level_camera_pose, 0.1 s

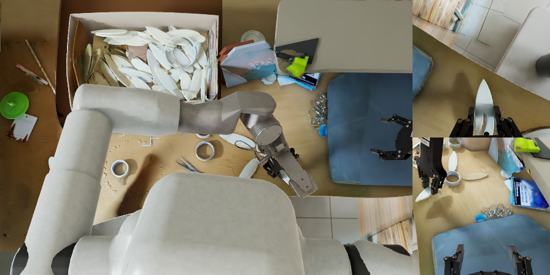R 416 869 227, -61 71 36, 34 -18 92, 69. L 205 982 161, 33 90 -27, -84 16 -51, 28. Camera 1021, 0 97 25, 100 0 0
R604717307439571536534482592069 L551745290533590473416516449028

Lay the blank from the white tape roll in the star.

R604717307439571536534482592070 L552746291534590473417515446000
